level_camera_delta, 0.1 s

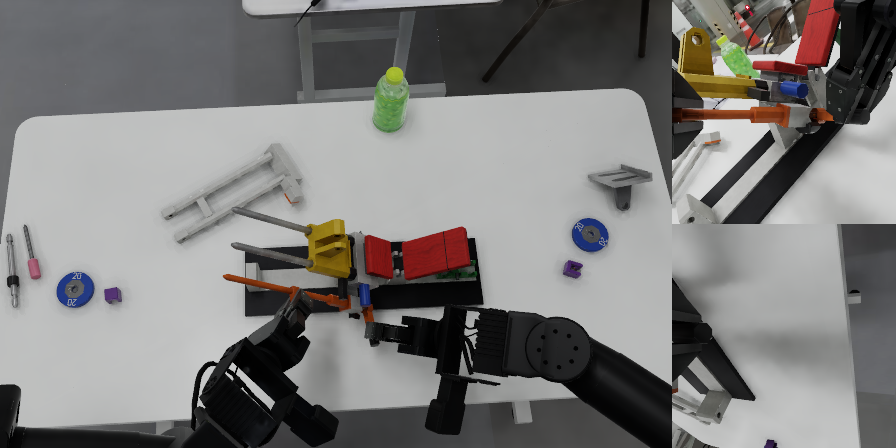R 65 1039 228, -68 69 25, -71 -70 -3, 15. L -54 944 249, 30 55 78, -68 70 -24, 10. Camera 1107, 0 93 37, 100 0 0

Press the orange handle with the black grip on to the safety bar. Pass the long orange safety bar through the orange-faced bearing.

R499497502500500501485 L500500500500500500490
